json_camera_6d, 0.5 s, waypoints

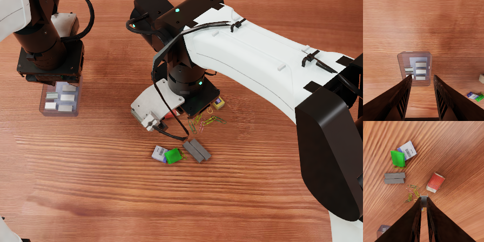R 4 -29 704, -3 36 93, -66 -71 26, 11. L -219 -77 727, 0 36 93, 100 3 -1, 45. Camera 701, 1 -38 -92
{"right": {"position": [0.004, -0.029, 0.704], "rotation": [-0.755, 0.603, -0.257, -0.655, -0.710, 0.260], "gripper": 0.011}, "left": {"position": [-0.219, -0.077, 0.727], "rotation": [0.036, -0.931, 0.364, 0.999, 0.034, -0.012], "gripper": 0.045}}

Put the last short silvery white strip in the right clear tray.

{"right": {"position": [0.192, -0.078, 0.712], "rotation": [-0.906, 0.398, -0.147, -0.424, -0.862, 0.277], "gripper": 0.005}, "left": {"position": [-0.038, -0.007, 0.678], "rotation": [0.566, -0.788, 0.242, 0.824, 0.527, -0.208], "gripper": 0.058}}
